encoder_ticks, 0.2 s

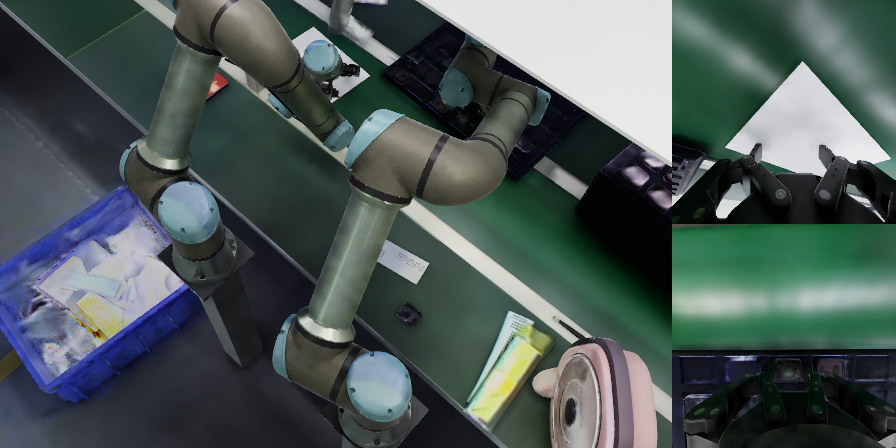R joints 105 -45 71 -117 -90 19, 694 61 25, 0 0 -100, 6 100 0, 48. L joints 83 -58 125 -186 -68 -35, 602 425 1, 47 33 -82, -57 82 0, 88. Camera -274 -411 1418, 34 32 -89, 69 -73 0
3241,1541,2858,713,1019,2264,48,2993,1390,3475,-70,1277,1644,88

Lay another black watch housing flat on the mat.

3242,1531,2847,739,1016,2265,27,2993,1390,3475,-70,1277,1645,88
